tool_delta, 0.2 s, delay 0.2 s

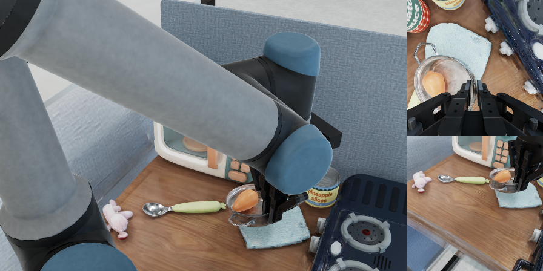R 113 570 626, -2 100 1, 51 2 -86, 9. Camera 647, 0 56 83, 100 0 0

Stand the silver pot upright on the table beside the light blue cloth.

R401474499508498441491
